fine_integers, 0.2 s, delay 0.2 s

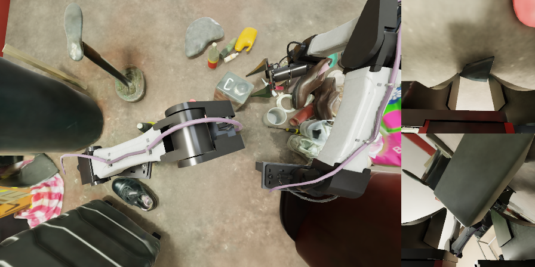R 359 -174 163, -10 86 -49, -69 -42 -59, 87. L 63 -1 24, 0 1 -100, 40 -92 -2, 55. Camera 67 5 741, 11 5 -99, 7 -100 -4
35942,-17426,16317,-20062,7429,5626,8655,6277,-133,2361,-30604,-6391,13,5529

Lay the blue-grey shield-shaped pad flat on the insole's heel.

35864,-17415,16150,-20068,7416,5644,8688,16461,3511,6517,-30140,-8799,-1,1509
